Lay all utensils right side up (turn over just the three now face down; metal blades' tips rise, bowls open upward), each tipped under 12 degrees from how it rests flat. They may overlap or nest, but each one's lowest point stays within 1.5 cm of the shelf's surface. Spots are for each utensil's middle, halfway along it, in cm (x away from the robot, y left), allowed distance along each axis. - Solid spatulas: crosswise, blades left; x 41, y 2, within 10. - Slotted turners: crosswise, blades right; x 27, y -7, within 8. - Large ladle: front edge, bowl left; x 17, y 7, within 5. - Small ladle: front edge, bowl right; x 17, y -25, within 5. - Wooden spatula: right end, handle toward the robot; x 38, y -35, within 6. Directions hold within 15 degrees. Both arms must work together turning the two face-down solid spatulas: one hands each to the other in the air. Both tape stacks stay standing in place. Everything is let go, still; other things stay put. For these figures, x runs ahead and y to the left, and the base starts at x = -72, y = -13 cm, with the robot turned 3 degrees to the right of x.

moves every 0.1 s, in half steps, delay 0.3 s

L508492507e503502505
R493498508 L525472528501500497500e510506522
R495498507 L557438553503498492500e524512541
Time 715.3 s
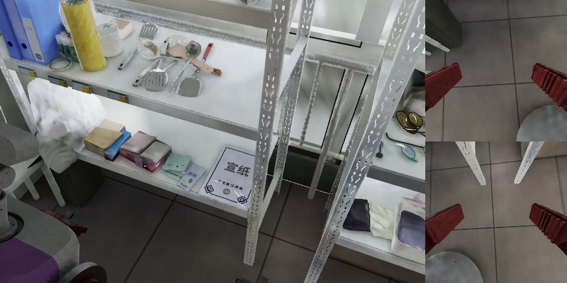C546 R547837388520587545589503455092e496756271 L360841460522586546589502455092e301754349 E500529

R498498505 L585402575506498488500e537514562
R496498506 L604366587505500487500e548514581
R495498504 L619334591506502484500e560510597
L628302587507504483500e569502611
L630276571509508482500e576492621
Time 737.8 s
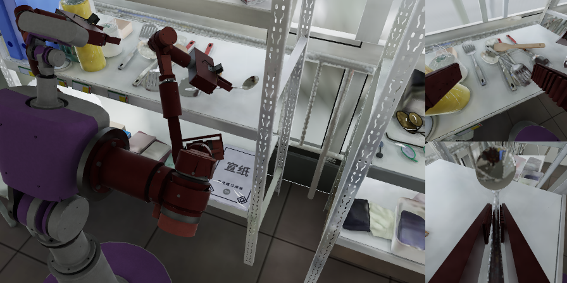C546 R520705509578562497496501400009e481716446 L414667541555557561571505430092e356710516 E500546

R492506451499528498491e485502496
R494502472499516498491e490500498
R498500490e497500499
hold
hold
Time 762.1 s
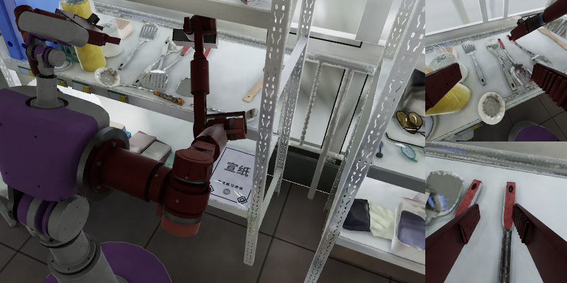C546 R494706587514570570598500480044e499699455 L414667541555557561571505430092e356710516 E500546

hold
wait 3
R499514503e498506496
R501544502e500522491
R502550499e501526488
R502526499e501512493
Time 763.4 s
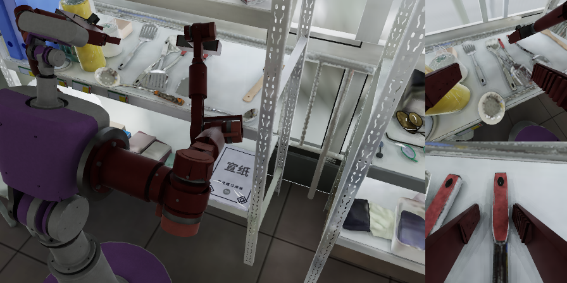C546 R496714589518569570597500475044e497701454 L414667541555557561571505430092e356710516 E500546

R500504500
R500504500
R500504500
R501504502e520492500
R501504502e524490500
R500500500
R500500500
R502500499
R499498498
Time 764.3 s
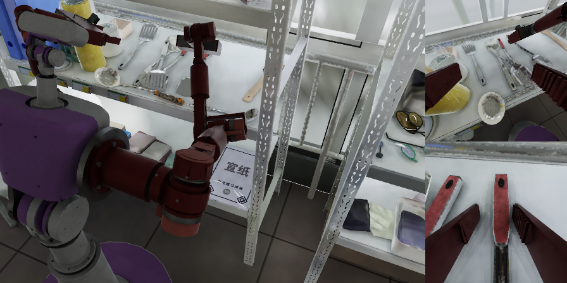C546 R496714589518568571597500476044e500701454 L414667541555557561571505430092e356710516 E500546

R501498497
hold
hold
hold
R499498498500500500460
R499498498500500500460
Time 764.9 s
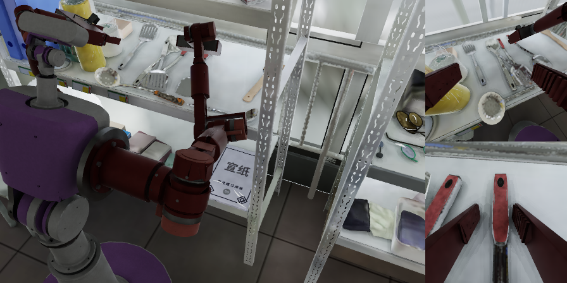C546 R496714589518568571597500475044e500701454 L414667541555557561571505430092e356710516 E500546

R500500500500500500478
R500498500500500500478
R500498500500500500478
R500486500
R499472503
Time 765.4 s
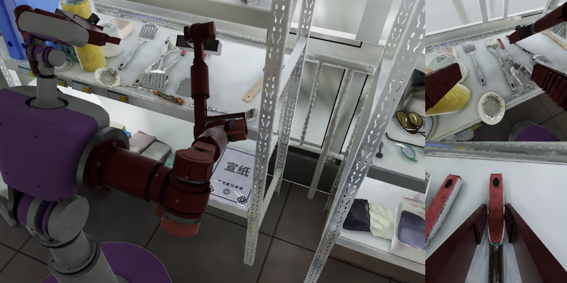C546 R496714589518568571597500475022e500700455 L414667541555557561571505430092e356710516 E500546

R499464503
R500456500
R500454500e515468509
R501456502e517466510
R498472501
R500492500
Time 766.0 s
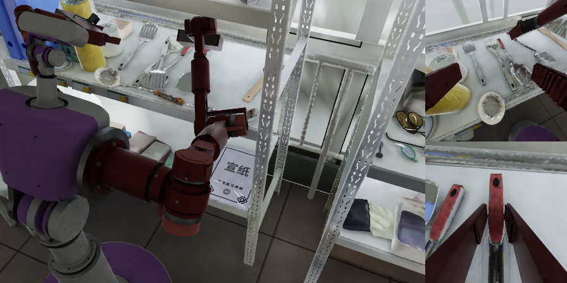C546 R496706589518569570597500475022e501696456 L414667541555557561571505430092e356710516 E500546

hold
hold
hold
hold
R505500498500502500490e498500501
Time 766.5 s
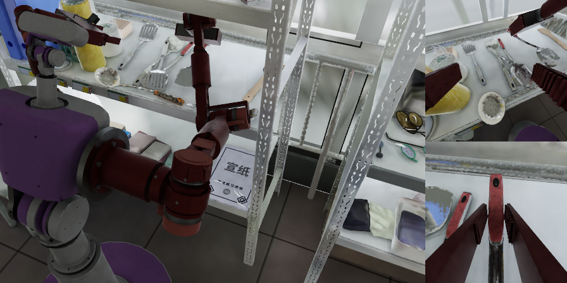C546 R496703589518569570597500475022e502693457 L414667541555557561571505430092e356710516 E500546

R517506488497510499490e496502500
R528512474493518499490e491506500
R540516458490526498490e484510498
R552518444490536498490e481516497
R561518431491544495490e479518496
R568514417491552495490e476518495
R570510401492558497490e473518494
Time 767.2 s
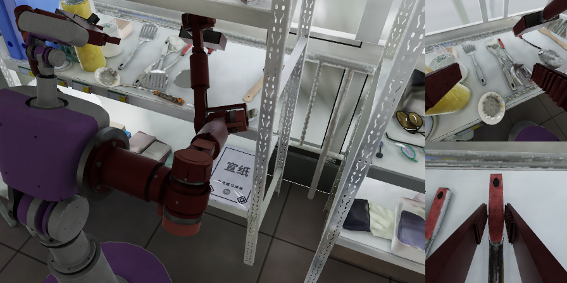C546 R506706580533573560589496455022e499695457 L414667541555557561571505430092e356710516 E500546

R567504389496564495490e471522493
R561500377498568495490e471522493
R553496367502570495490e472522491
R541492366504572494490e472520491
R526490366505570496490e473516492
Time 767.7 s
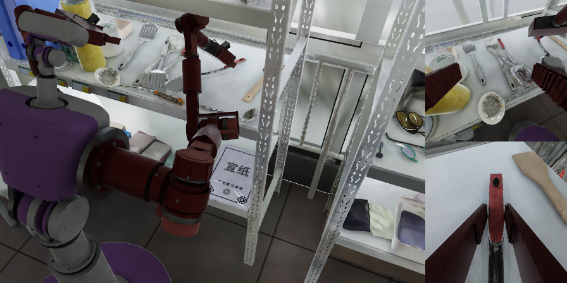C546 R525708551563573527549490413022e492700455 L414667541555557561571505430092e356710516 E500546

R513490372507566495490e474518492
R503492383508560492490e476516491
R493492400508552492490e479514492
R490494419507544495490e482508495
R489496441505532496490e488506497
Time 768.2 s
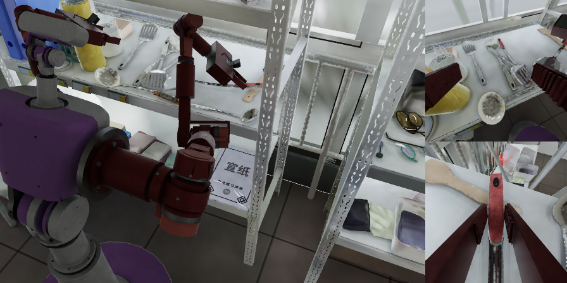C546 R532706516571569486485495401022e486705453 L414667541555557561571505430092e356710516 E500546

R492498466502518499490e493504499
R497498488e497500499
hold
hold
hold
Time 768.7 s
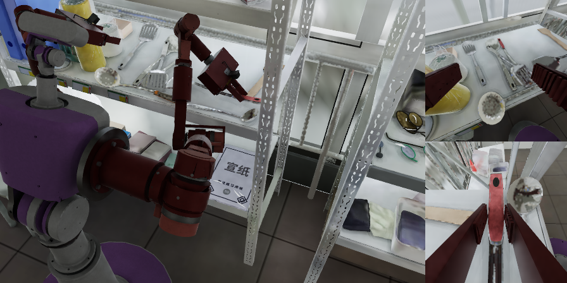C546 R530705503568568471461499408022e483707452 L414667541555557561571505430092e356710516 E500546

hold
R500508500
R499516503
R498518501499500498490
R498516501
R499518503
R501518502
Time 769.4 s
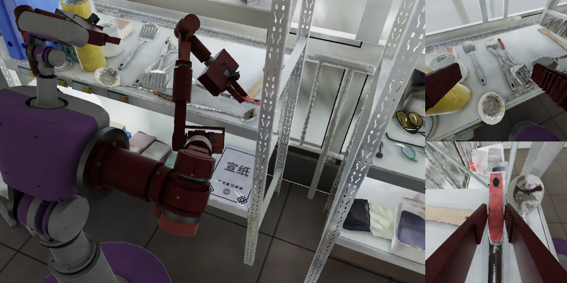C546 R530707502568567470460499408022e482708452 L414667541555557561571505430092e356710516 E500546

R500512500
R500508500
R500506500
R500506500
R500504500502498499517
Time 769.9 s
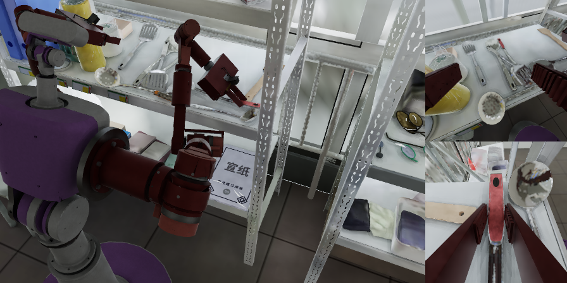C546 R530711503568567470460499408022e482710450 L414667541555557561571505430092e356710516 E500546

R500500500502498499517
R500498500500500500508
hold
hold
hold
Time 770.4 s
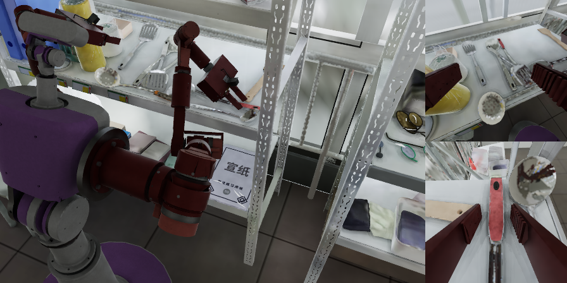C546 R529712503568567471461500408039e482710450 L414667541555557561571505430092e356710516 E500546

R500474500
R500450500
R523442518502500499505
R547444536500500500505
R530466524
R507490506
hold
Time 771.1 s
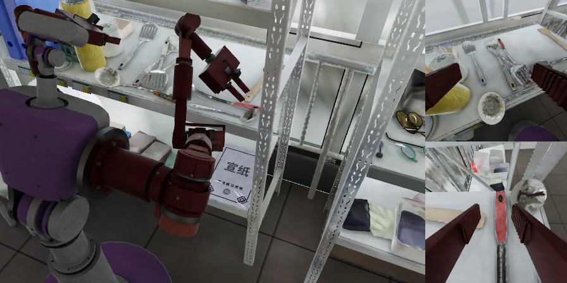C546 R534701507568567471461500408043e483704454 L414667541555557561571505430093e356710516 E500546

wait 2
L508502503498498501500e503496501
L527508512496492502500e505492502
L551516521492486501500e508488503
L572526534490482502500e510484502
L586538545492476501500e512482503
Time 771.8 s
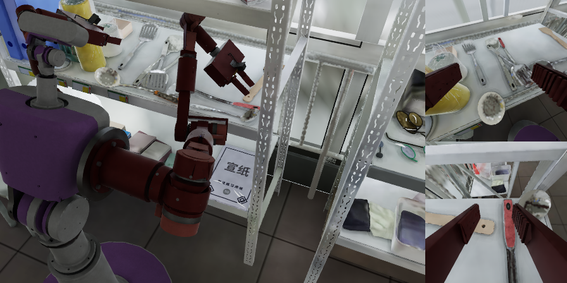C546 R535700508568567471461500408043e485701455 L417669542553559561573505432092e357709516 E500546

L591550554494470501500e514480502
L589562563496466502500e516476502
L580570572499464503500e519474503
L568572579503462501500e518474501
L552568584508464499500e518476501
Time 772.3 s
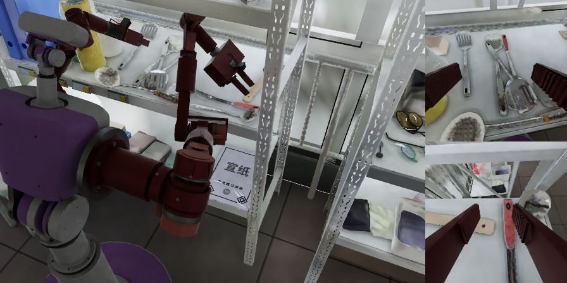C546 R535700508568567471461500408043e485700455 L439681556536564568588500453093e359705517 E500546

L535564585513468499500e515480500
L521552578513470499500e514482498
L510540568513476499500e514482498
L504526553511484500500e509488500
L500514530506490499500e504492500
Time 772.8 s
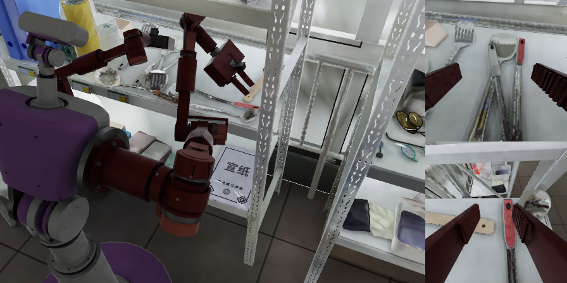C546 R535700508568567471461500408043e485700455 L453700579510558581599501487093e364699517 E500546

L500502511e502496499
hold
hold
hold
hold
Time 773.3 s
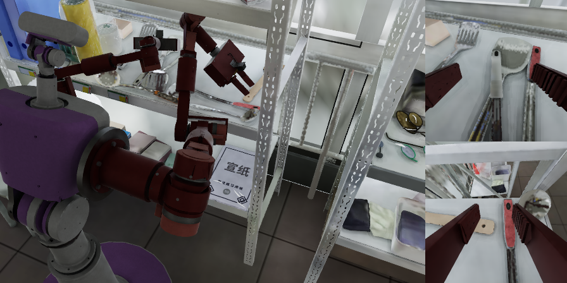C546 R535700508568567471461500408043e485700455 L453703585505554584600501494093e365697517 E500546

L501502502500500500460
L499506503500498500460
L500508504500498500472
L502506504500500500485
L501512502500500500494e491490510
L498518501e489492509
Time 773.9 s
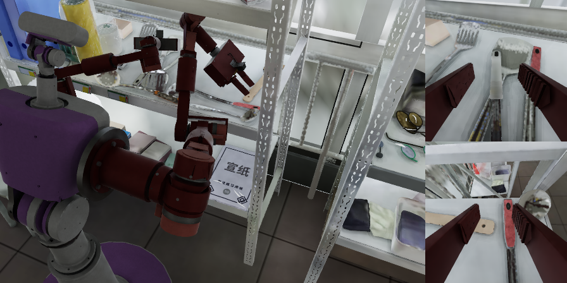C546 R535700508568567471461500408043e485700455 L453704586505554584600501494048e365697517 E500546

L498522501
L500522500
L500518500
L498512501
L498504501502500499460e494492507
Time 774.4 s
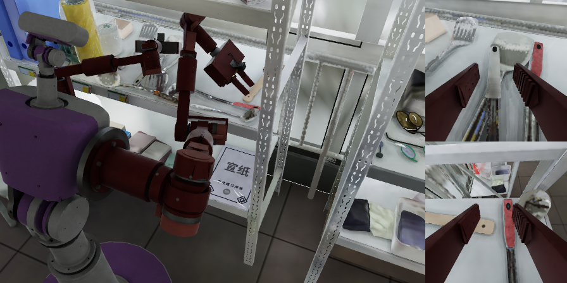C546 R535700508568567471461500408043e485700455 L454708586505554584600500494044e364697518 E500546

L500500500502500499460e496490506
L501498502500500500480
L500500500500500500482
L500498500500500500482
L500498500500500500482
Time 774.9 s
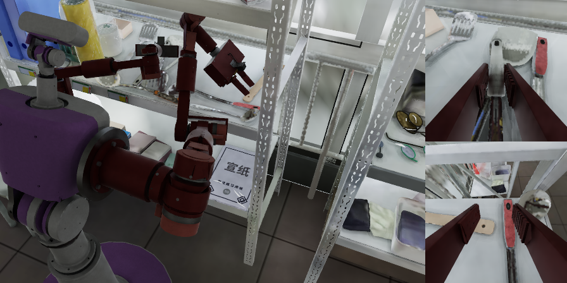C546 R535700508568567471461500408043e485700455 L454710586505553584600500494019e363697518 E500546

L500484500
L500472500
L500460500
L500454500
L500452500e506460513
L500452500e504458514
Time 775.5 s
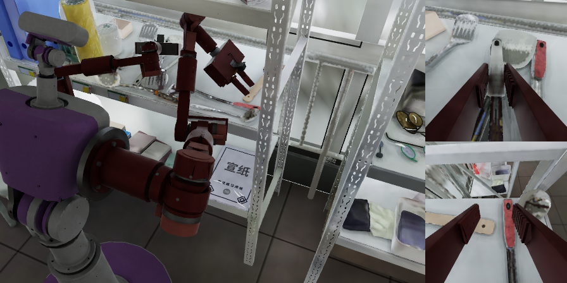C546 R535700508568567471461500408043e485700455 L453705586505554584600500494019e364694519 E500546

L501470502
L500492500
hold
hold
L511504495496502495490e499502498
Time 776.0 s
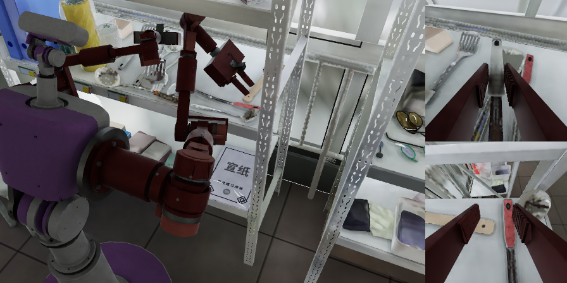C546 R535700508568567471461500408043e485700455 L454697586506554584600500494019e364689521 E500546

L535516480486510478490e493516499
L565522458472518456490e481536497
L585516440460524439490e475552493
L590488427453524424490e469564490
L579448426450520411490e463572486
L552408435448518407490e460574483
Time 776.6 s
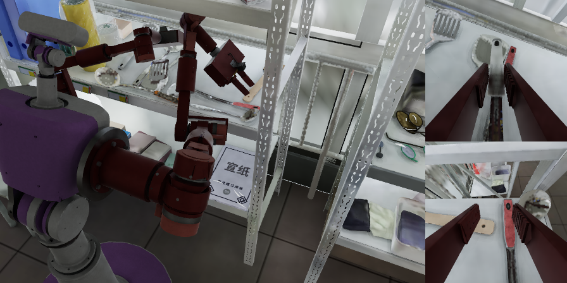C546 R535700508568567471461500408043e485700455 L467699577533563570593468485019e361696520 E500546

L517378455451514408490e460572478
L484364479456508415490e465566476
L457372497461504427490e470554476
L450396507471502445490e476540480
L464440507485500467490e485524487
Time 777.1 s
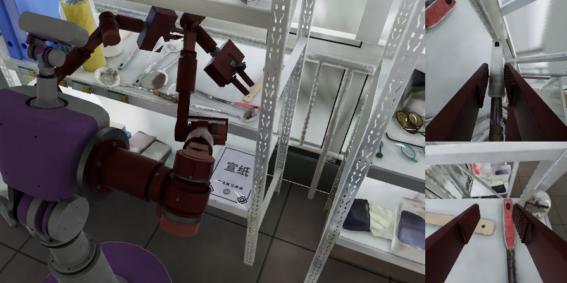C546 R535700508568567471461500408043e485701455 L478672563587533536533406505019e353712516 E500546

L486478502495500489490e493510494
L496498502
hold
hold
hold
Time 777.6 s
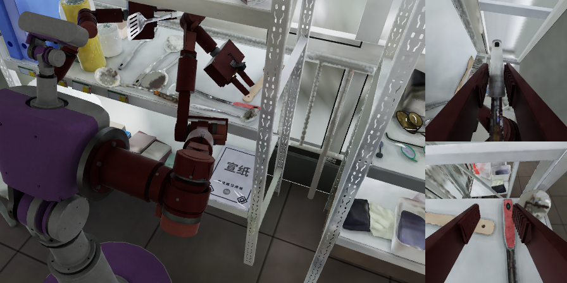C546 R535700508568567471461500408043e485701455 L470659564594513532507402519019e348720513 E500546

R501500502503498501500e500502500
R501506513505494502500e501504497
R502512530511488504500e503506497
R501518546514482507500e505510496
R499522557519480509500e507512495
R493522569525476513500e508518492
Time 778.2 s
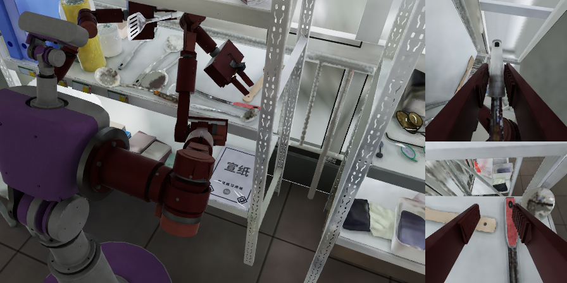C546 R535702511568570477466503406043e485702455 L470659564594513532507402519019e348720513 E500546

R485520579530470513500e509522490
R474516588534468513500e510524487
R463508593538468516500e510524487
R453494595541466519500e510524487
R439480595544466520500e511524486
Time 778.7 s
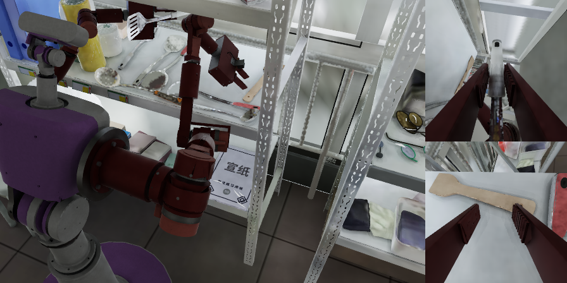C546 R530707534559579517491528404043e487707452 L470659564594513532507402519019e348720513 E500546

R428466589546468521500e511526484
R419450580547468523500e510526483
R414436567548468525500e512526482
R411424550548470525500e512528482
R409416536546470525500e510526483
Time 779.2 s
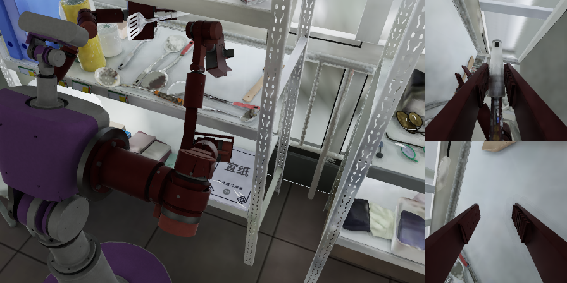C546 R513701556534572561508562422043e490713449 L470659564594513532507402519019e348720513 E500546

R412410519543472527500e508524483
R419408505539476524500e508520483
R428410495537478523500e508520483
R437416486531480521500e507518486
R448428481528484518500e505514487
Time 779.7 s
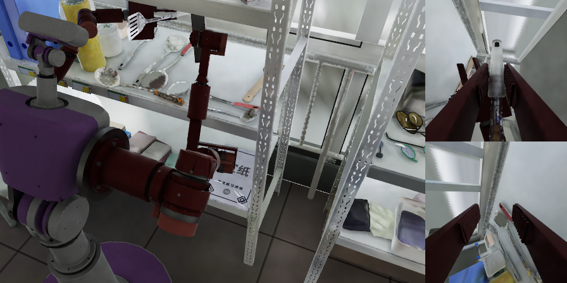C546 R490677565499543590505590457043e492720444 L470659564594513532507402519019e348720513 E500546

R460438478523488516500e504514489
R472456482514490511500e503508492
R484474489509494505500e503504497
R494488496e501502497
R498496496
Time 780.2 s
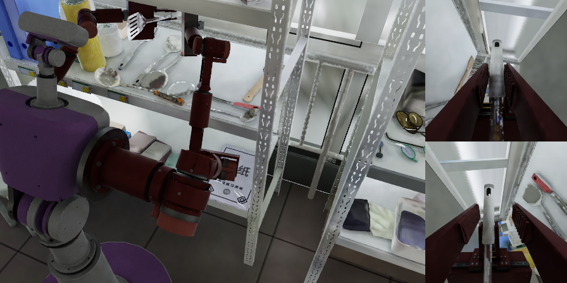C546 R477660561480520596494597478043e493723441 L470659564594513532507402519019e348720513 E500546

R499496498
hold
R499496498
R499496498
hold
R496500526e494492507
R486508578e487476519
R483512584e486472522
R488502538e493486510
R496498506
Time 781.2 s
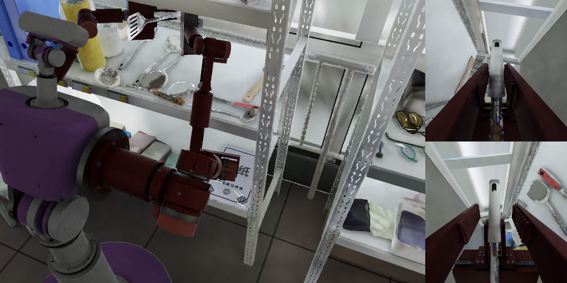C546 R476660568480518596493598480043e493722442 L470659564594513532507402519019e348720513 E500546

hold
hold
hold
R500498500502500499460
R500498500502500499460
R500498500500500500479
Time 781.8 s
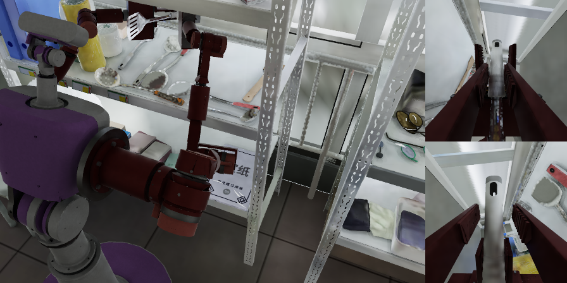C546 R474661573479518596493598480043e492719444 L470659564594513532507402519019e348720513 E500546

R500498500500500500481
R500498500502500499481
R500500500500500500481
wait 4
L500498500500500500534
L500498500500500500534
L500498500500500500520
hold
hold
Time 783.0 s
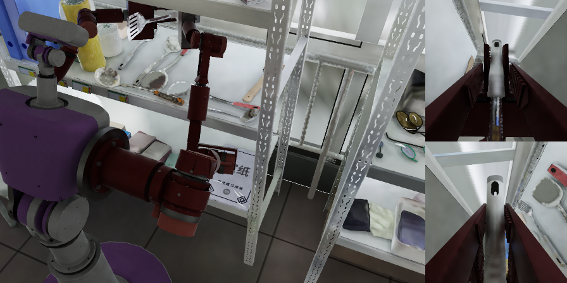C546 R474661573480518596493598480020e492720444 L470658564594513532507402519052e347720513 E500546

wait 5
L471494508514496507500e485500505
L413484525540486522500e456498519
L401482529542484525500e449494523
L450492516518492512500e473496512
L490498502
hold
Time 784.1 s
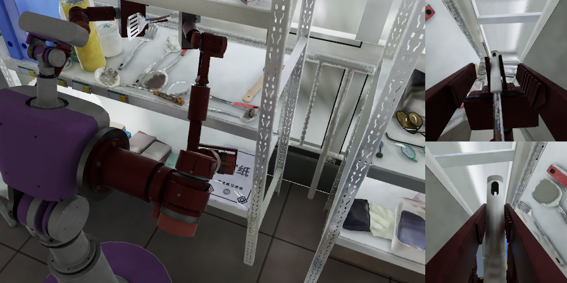C546 R474661573480518596493598480020e492720444 L456657568589516542518402500052e343720515 E500546

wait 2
R500500500e500500500
R498504501500498496490e500500500
R496510502498496490490e503498501
R496516502496496486490e505496502
R497518503496494482490e505496502
R495522502497490477490e508494503
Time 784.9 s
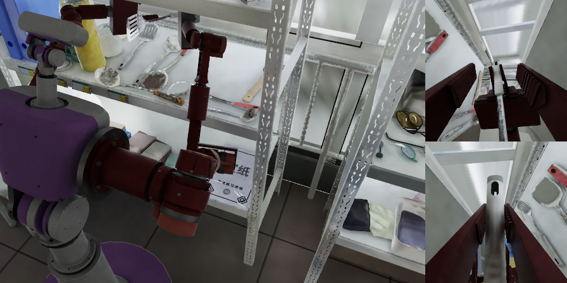C546 R473662574479520596497598479020e492719445 L454656569588517543519402499052e340719516 E500546

R493528503496488476490e511494504
R495532502495486474490e511492504
R494534501493484470490e510490507
R493536499494482467490e511490506
R495538498496480467490e513490505
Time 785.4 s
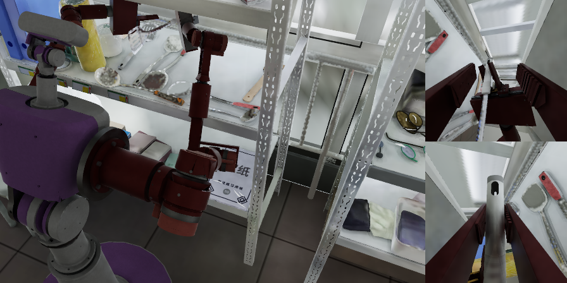C546 R471670574474530592525594477020e494718446 L454656569588517543519402499052e340719516 E500546

R494540496495476465490e514488507
R493540494495474463490e515486509
R494540492495472465490e514486507
R497540488495470465490e514486507
R498540486497468464490e516486506
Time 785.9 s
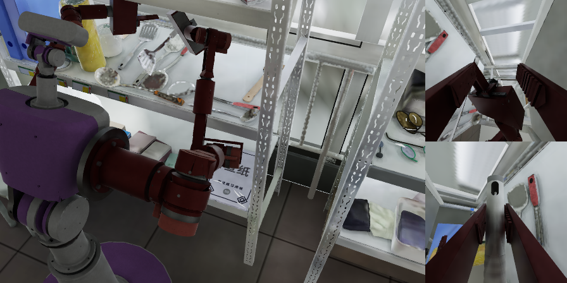C546 R469681573466544583560578483020e497715447 L454656569588517543519402499052e340719516 E500546

R498538486500466465490e516486506
R499536483500464465490e516484506
R499534478499464468490e517482508
R501532478502462469490e516484506
R501530478502460471490e516484506
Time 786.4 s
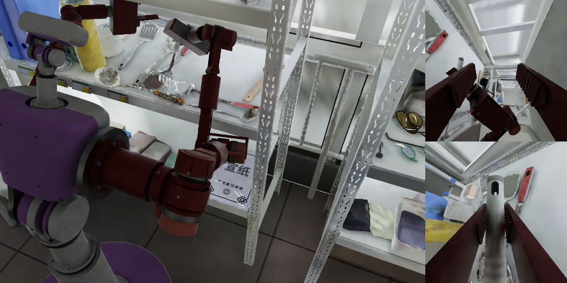C546 R468692569459557571584555504020e501711449 L454656569588517543519402498052e340719516 E500546

R502528475501460473490e516482506
R503524472504460474490e516484506
R503522472505460476490e515486504
R505520472504460479490e513484505
R505516472505460482490e513484505
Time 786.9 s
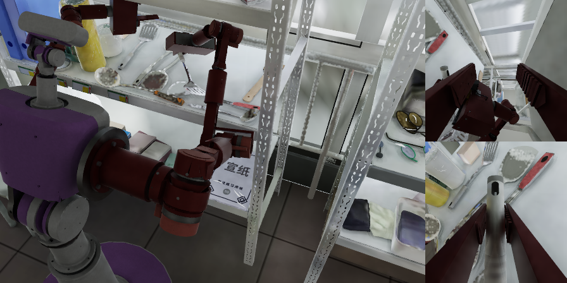C546 R469701562451569554586527543020e506707451 L454656569588517543519402498052e340719516 E500546

R506512473506462484490e514486502
R506510473505464487490e512486503
R506508473506466489490e512486503
R507506475507468490490e510488502
R506504478505470491490e510488502
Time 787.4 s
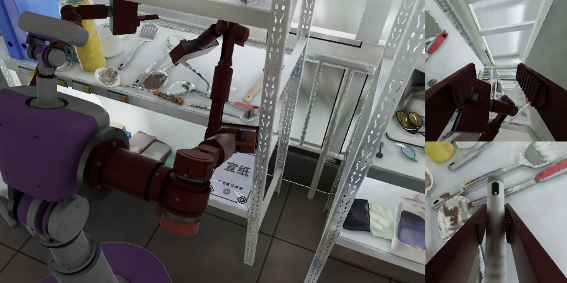C546 R470705555446574540569512571020e509704452 L454656569588517543519402498052e340719516 E500546

R505504481506474493490e508490503
R505502482507478495490e507494501
R504502485503482497490e507494501
R504500489503486497490e505492502
R503498492504490498490e504496500
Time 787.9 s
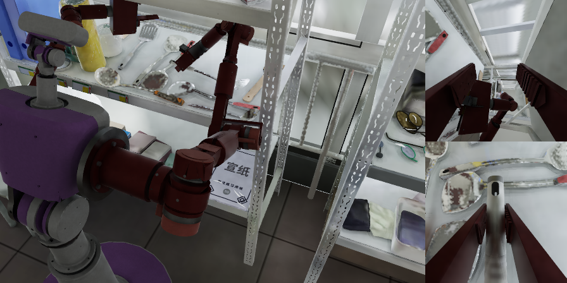C546 R471707549442576529548503588020e511701453 L454656569588517543519402498052e340719516 E500546

R502498495502494499490e502498499
Re500498500
hold
hold
hold
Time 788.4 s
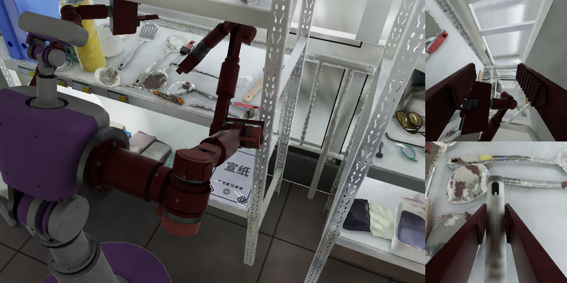C546 R472707547441577525540501591020e512700453 L454656569588517543519402498052e340719516 E500546

hold
R500510500
R500522500
R498526501
R498528501
R500522500
R500516500
R500506500500500500517
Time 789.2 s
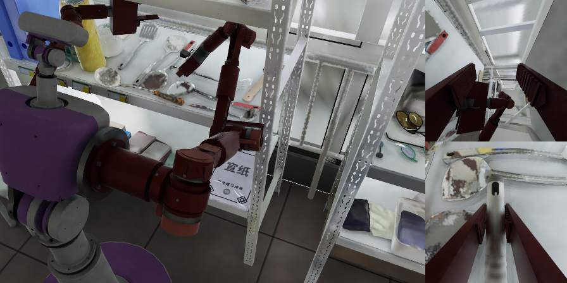C546 R471712547441577525540501592020e512702452 L454656569588517543519402498052e340719516 E500546

R500500500500500500517
R500500500500500500507
hold
hold
hold
